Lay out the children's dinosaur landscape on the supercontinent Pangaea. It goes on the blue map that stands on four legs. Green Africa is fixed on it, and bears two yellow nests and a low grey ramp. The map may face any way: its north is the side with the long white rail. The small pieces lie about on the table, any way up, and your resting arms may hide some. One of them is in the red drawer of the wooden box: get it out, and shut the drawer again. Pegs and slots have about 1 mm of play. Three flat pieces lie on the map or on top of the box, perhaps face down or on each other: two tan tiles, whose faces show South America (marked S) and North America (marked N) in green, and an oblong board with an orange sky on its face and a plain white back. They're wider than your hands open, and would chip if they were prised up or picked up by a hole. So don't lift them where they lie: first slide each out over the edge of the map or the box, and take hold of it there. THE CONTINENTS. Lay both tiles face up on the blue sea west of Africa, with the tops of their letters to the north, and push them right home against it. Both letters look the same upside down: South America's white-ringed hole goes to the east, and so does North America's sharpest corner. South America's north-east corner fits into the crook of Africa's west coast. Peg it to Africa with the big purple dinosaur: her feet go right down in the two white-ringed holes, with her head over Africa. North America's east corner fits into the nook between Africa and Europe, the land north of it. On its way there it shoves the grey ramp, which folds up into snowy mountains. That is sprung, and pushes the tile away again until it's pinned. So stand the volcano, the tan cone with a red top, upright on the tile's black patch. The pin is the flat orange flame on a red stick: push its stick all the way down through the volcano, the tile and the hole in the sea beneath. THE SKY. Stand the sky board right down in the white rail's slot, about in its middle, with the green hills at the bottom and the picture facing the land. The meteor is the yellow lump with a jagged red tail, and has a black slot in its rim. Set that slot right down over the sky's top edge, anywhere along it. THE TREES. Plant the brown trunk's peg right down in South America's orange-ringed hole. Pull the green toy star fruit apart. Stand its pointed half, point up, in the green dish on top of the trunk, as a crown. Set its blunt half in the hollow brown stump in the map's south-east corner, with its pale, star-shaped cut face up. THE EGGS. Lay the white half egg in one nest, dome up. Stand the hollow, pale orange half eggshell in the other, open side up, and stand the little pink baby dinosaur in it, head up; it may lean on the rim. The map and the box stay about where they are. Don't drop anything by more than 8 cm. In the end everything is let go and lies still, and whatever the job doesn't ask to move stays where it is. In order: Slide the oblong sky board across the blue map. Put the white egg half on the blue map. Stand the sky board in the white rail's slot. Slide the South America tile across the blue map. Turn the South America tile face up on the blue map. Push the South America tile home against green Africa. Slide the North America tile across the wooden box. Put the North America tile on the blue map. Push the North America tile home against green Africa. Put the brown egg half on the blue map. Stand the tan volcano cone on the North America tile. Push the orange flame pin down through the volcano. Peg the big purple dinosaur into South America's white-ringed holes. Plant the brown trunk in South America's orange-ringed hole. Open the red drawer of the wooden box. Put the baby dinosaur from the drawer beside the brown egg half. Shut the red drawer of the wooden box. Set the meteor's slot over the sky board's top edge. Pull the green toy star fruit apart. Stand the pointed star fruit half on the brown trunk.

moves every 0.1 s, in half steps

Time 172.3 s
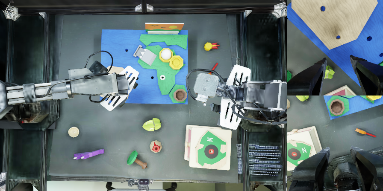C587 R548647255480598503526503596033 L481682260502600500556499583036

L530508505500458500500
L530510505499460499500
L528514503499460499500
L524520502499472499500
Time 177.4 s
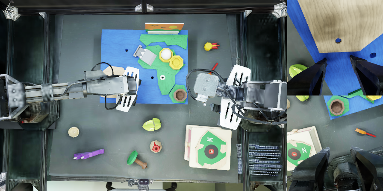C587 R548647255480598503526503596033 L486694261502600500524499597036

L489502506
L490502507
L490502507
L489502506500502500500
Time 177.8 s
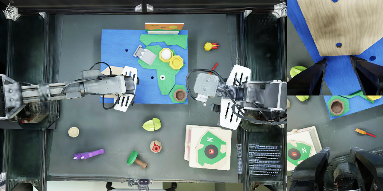C587 R548647255480598503526503596033 L484694261503600500525499597036

L489500503501504499500
L489500503
L489500503500504500500
L489502503500506500500
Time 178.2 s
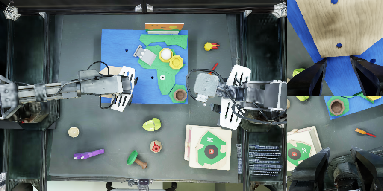C587 R548647255480598503526503596033 L482694261503600500527499596036

L489502503
L489502503500506500500
L489500503
L489502503500506500500
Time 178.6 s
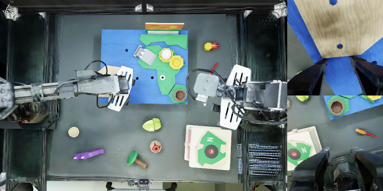C587 R548647255480598503526503596033 L481694261503600500530499595036

L487502501
L489502503500506500500
L489502503
L489502503500506500500
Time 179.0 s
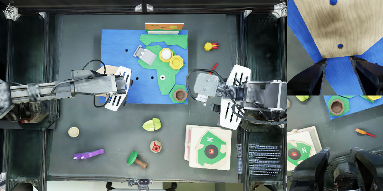C587 R548647255480598503526503596033 L478694261503600500533499594036

L489502503
L487500504500506500500
L487498504
L490496504500504500500
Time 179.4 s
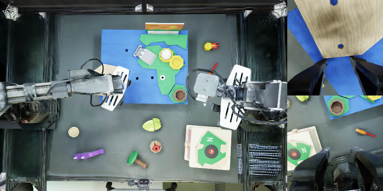C587 R548647255480598503526503596033 L476694261503600499536499593036

L494498503
L499498504
L501498504
L501498504
L501498504
L503496503
L503498503
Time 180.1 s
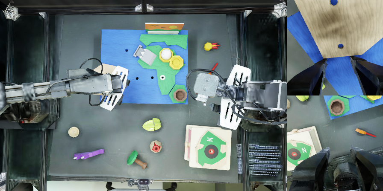C587 R548647255480598503526503596033 L475694261503600499537500593036

L504498501
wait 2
L509472497499500501500
L516446496496498504500
L494438508486492511500
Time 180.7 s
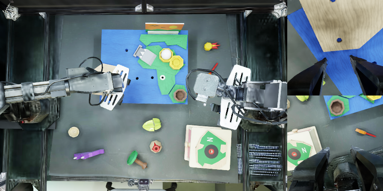C587 R548647255480598503526503596033 L475689261500600497537502593036

L464446521476486518500
L464466524480486514500
L457474522476486512500
L449476516467484512500
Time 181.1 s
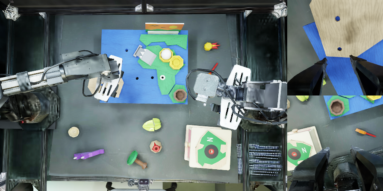C587 R548647255480598503526503596033 L468684265491598483528519594036

L438482519462482512500
L436490520460478511500
L436498509457478508505
L441500505456478506505
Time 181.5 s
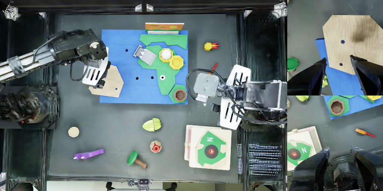C587 R548647255480598503526503596033 L457682270489591460516542590039

L446502499456476504505
L451500498458476499500
L455498497458474497500
L459496495458472494500
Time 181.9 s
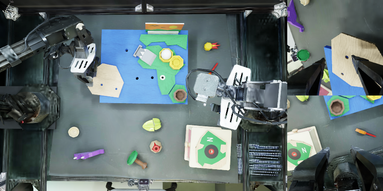C587 R548647255480598503526503596033 L448682271497578438504563578042

L465494495461472491500
L468494495462470490500
L475492497463470488506
L477490500463468488506
